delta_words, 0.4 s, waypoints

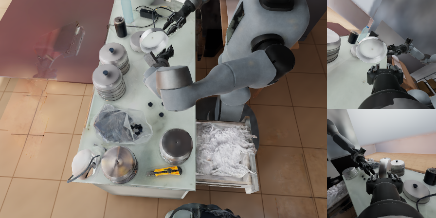R 8 844 887, -68 33 -65, -64 17 75, 43. L 19 875 808, 19 36 91, 80 -60 7, 38. Camera 1059, 0 89 46, 100 0 0

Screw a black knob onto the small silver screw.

R right 0 close 43 L right 68 down 69 near 63 tipnear 17 cw 20 tipleft 10 open 2
